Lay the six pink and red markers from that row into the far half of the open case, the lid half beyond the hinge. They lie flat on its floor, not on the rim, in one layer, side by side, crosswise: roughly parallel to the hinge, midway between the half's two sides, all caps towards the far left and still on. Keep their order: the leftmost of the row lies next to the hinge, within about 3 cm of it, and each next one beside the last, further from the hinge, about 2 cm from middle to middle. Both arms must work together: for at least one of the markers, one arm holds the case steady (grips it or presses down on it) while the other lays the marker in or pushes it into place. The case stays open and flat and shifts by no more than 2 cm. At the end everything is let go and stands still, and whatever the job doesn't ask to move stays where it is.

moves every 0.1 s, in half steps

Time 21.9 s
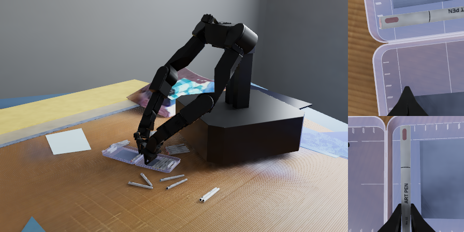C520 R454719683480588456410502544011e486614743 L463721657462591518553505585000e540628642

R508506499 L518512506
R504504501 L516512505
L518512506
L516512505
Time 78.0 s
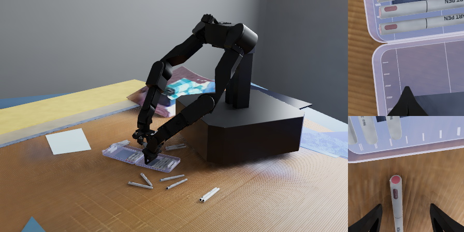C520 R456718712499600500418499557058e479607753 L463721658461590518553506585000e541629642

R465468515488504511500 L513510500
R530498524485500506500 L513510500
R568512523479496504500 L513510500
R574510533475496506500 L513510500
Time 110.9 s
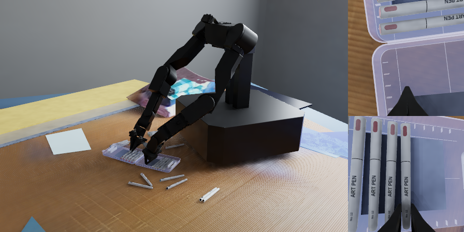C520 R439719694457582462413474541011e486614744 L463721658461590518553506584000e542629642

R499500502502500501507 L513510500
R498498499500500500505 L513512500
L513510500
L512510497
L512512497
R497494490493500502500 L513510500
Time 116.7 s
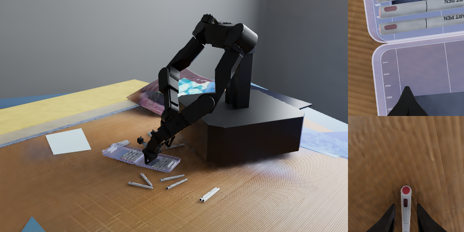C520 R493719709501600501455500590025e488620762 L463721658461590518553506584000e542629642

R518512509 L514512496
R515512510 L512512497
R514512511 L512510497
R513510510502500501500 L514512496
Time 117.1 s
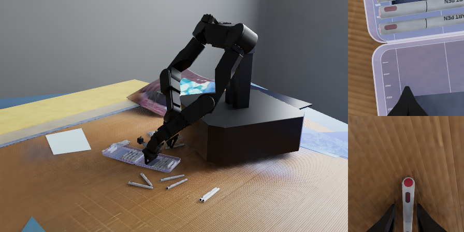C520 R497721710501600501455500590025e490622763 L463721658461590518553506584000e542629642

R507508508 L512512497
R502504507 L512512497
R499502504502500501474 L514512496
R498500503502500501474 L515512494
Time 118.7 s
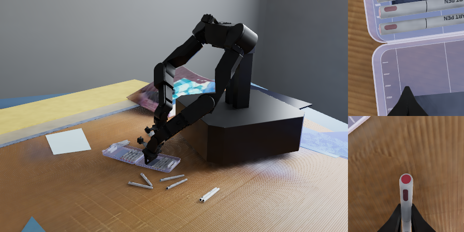C520 R481712710499600501445498583011e481612763 L463721658461590518553506584000e542629642

R436488516502480504490 L511510499
R432496518502468501490 L512512497
R405496519503466505490 L514512496
R398496513502468507490 L514512496
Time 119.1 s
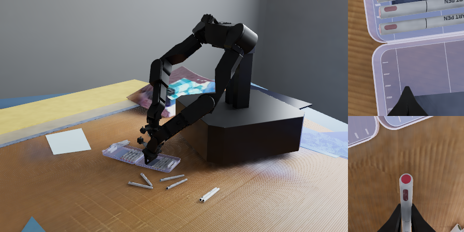C520 R470712710500600499426500567011e477607761 L463721658461590518553506584000e542629642

R413510503501474506490 L514512496
R434522493500478503490 L514512496
R468534495503488502490 L514512496
R494546511506500499490 L512512497
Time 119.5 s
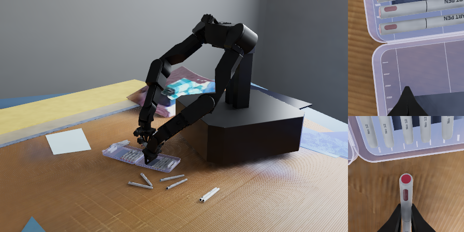C520 R461716709499600498417500556011e477606754 L463721658461590518553506584000e542629642

R507542521 L512512497
R506530518 L514512496
R495510503 L515512494
R492502497 L514512496
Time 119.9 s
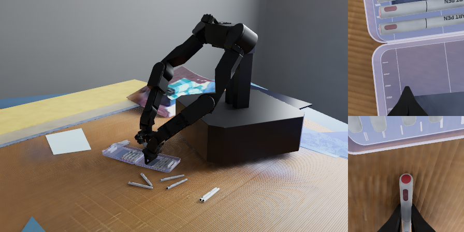C520 R463722712501600501418500557011e480610752 L463721658461590518553506584000e542629642

R492500497499500502520 L512512497
R494500498499500502520 L512510497
R496500499502500501516 L514512496
L512512497
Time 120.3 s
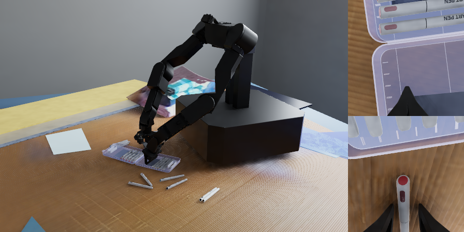C520 R462722711500600500418500557029e481610752 L463721658461590518553506584000e542629642

L512512497
L514512496
L515512494
R468476505499502502530 L514512496
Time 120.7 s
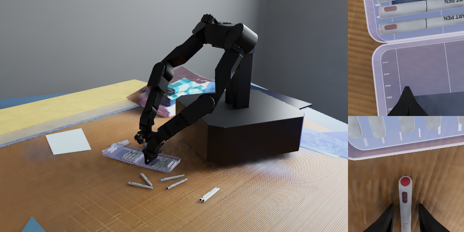C520 R462722711500600500417500556036e480609752 L463721658461590518553506584000e542629642

R436454510499506504530 L512510497
R441454510493504509517 L512512497
R466470517490504510500 L512512497
R532498528485500503500 L514510496
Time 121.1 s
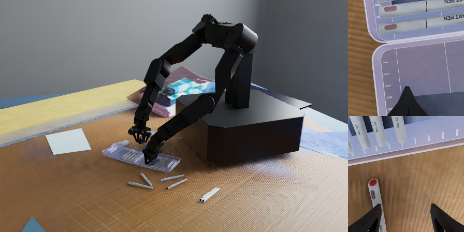C520 R452716714493600496419496559059e476605757 L463721658461590518553506584000e542629642

R566514529479496504500 L515512494
R573510537475496506500 L511510499
R560500537473498512500 L513510500
R546488532470498515500 L512512497
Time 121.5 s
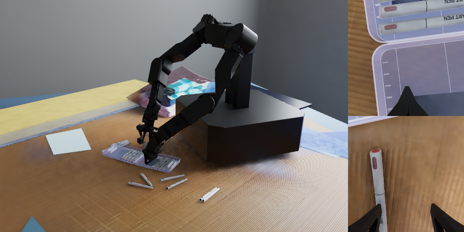C520 R460717722481596479419496558059e477607774 L463721658461590518553506584000e542629642

R543488529468498515500 L511512499
R545494530473500512500 L512512497
R541498532480500509500 L515512494
R536496503478498508500 L515512494
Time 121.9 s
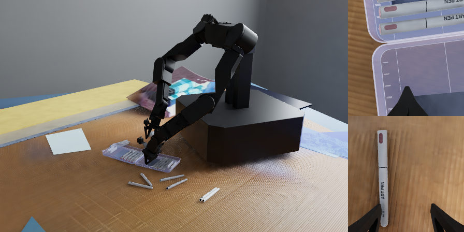C520 R465717728470588463419497558059e481610786 L463721658461590518553506584000e542629642

R534494483479498507500 L512512497
R528500471485496503500 L512510497
R520504472490498500500 L512512497
R506502477494498501500 L512512497
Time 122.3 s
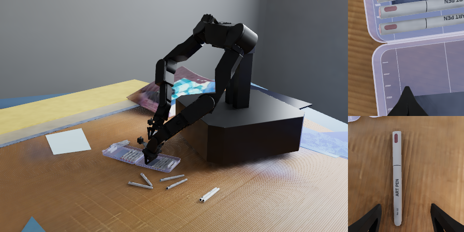C520 R469718726468584455418500557059e483612788 L463721658461590518553506584000e542629642

R501502476 L514512496
R496504486496500502500 L513512493
R492508494 L514512496
R499510502499502502487 L514512496
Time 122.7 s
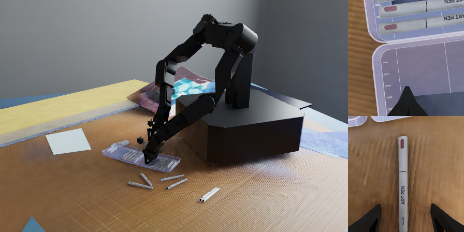C520 R469719724468583453418500557056e483613786 L463721658461590518553506584000e542629642

R503510502500500500487 L512512497
R509510502501498498493 L512512497
R503504500 L514512496
L513512493
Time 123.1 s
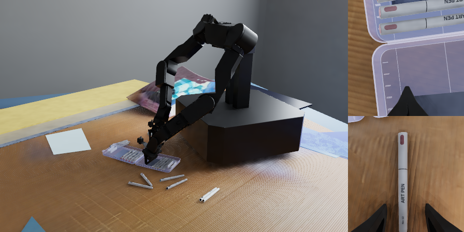C520 R470720724468583454417500556045e484614785 L463721658461590518553506584000e542629642

R502500497 L514512496
R502500497 L514510496
R502500497 L514510496
L511510499
L512510502
L511510499
L512512497
L512512497
L514512496
L514512496
L514512496
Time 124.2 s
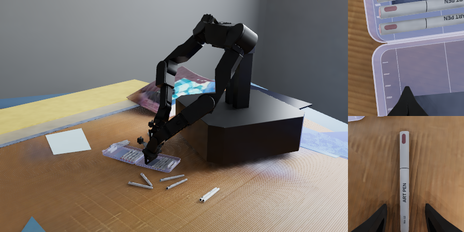C520 R470720724469583454417500556045e484614785 L463721658461590518553506584000e542629642

R503504505504502498484 L512512497
R507508511505502497484 L514512496
R508506503502500497463 L514512496
R503502502501500498471 L512512497
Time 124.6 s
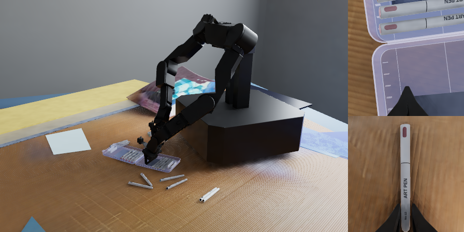C520 R471721725470584455417500556012e484615785 L463721658461590518553506584000e542629642

R502500501500500500487 L512512497
R500500503500500500490 L514512496
R500502503501500498490 L515512494
R500502503501500498490 L514512496
R478476511500502503490 L512512497
R460454522502504507490 L512512497
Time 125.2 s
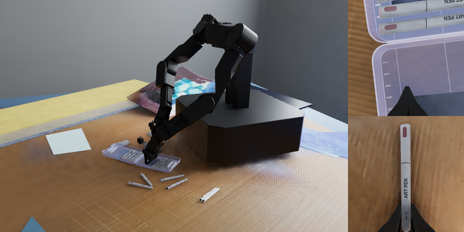C520 R470720725470585456417499557011e484614786 L463721658461590518553506584000e542629642

R457442509501500508490 L514512496
R458442498503498510490 L514512496
R462454465501492508490 L514512496
R462464445501488508490 L514510496
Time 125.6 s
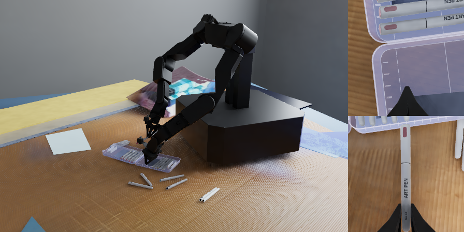C520 R461711725464584459417492556011e480608787 L463721658461590518553506584000e542629642

R454472446501492511490 L512510497
R443476450503492512490 L511510499
R428482471507494513490 L511510499
R417482483509496515490 L512512497
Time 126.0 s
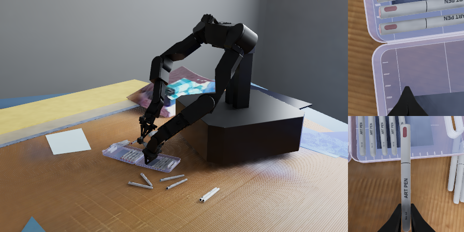C520 R452708716461583459415486551011e477606779 L463721658461590518553506584000e542629642

R418484478508496516490 L512512497
R420486472508496516490 L514512496
R423488472509496515490 L514512496
R419488474510494516490 L514512496
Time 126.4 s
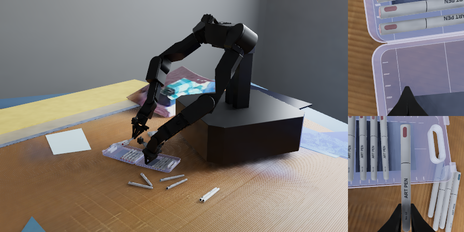C520 R439706709456581461415477547011e475604770 L463721658461590518553506584000e542629642

R415490478510496516490 L512512497
R420492482509498515490 L512512497
R443492491506500512490 L514512496
R462508500507500508490 L515512494
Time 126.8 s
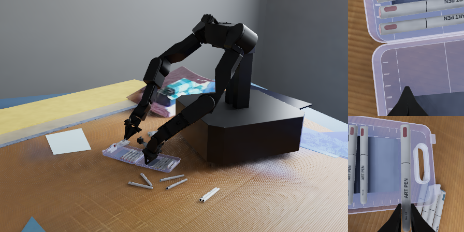C520 R429706705452580463416469544011e476605760 L463721658461590518553506584000e542629642

R476524499509496505490 L514512496
R480520499508498506490 L512510497
R486514499505500504490 L512510497
R482510504505498504490 L512512497
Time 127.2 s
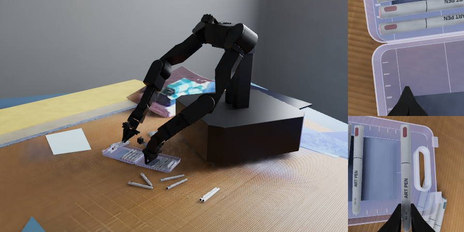C520 R426709703451580465416467542011e478607753 L463721658461590518553506584000e542629642

R476504504503500505490 L511510499
R483504499503500505490 L512512497
R490508500 L512512497
R496512499 L514512496
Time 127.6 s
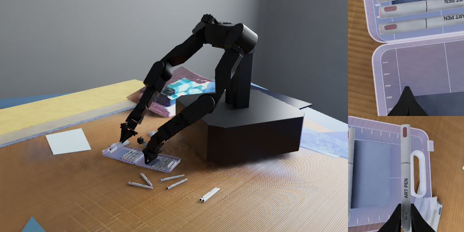C520 R424710702449579465416464542011e480608749 L463721658461590518553506584000e542629642

R494510501503498502490 L514512496
R498510503 L514512496
R499508504 L514512496
R502508504 L514512496
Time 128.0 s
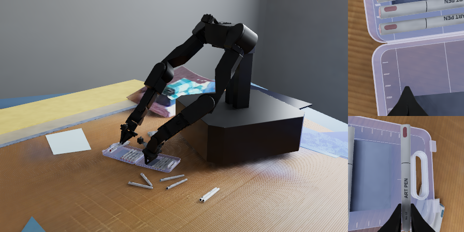C520 R424711701449579466416464541011e482609746 L463721658461590518553506584000e542629642

R503508502 L512510497
R500506503 L512512497
R500504503 L512512497
R499502504 L514512496
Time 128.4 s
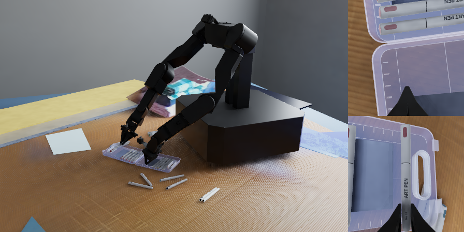C520 R424712701449579465416464541011e482610745 L463721658461590518553506584000e542629642

R499502504 L514512496
L514512496
R499502504 L514512496
L512512497
L512512497
